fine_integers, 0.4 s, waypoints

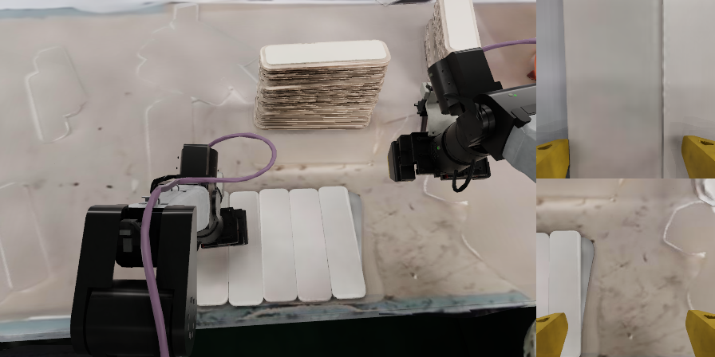R 401 -104 192, 45 6 -89, 13 -99 0, 77. L 363 238 20, 38 -4 -93, 12 -99 9, 70. Camera -99 112 769, 63 4 -78, 6 -100 0
40148,-10370,19162,-30163,-1900,-7233,7735,36330,23806,2048,30107,2102,5830,6970

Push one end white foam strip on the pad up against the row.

40048,-10406,18957,-30199,-1911,-7153,7780,36078,24121,1764,30272,2290,5665,7222
